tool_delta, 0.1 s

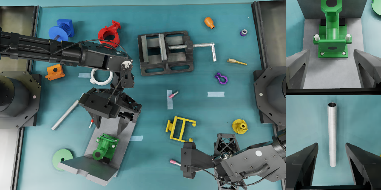R 235 630 -62, 25 97 -3, 7 1 100, 35. L -112 571 32, -27 64 -72, -93 1 35, 57. Camera 673, -2 97 23, 100 2 0

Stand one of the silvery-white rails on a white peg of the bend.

R500501516499499500501 L500500500500500500501
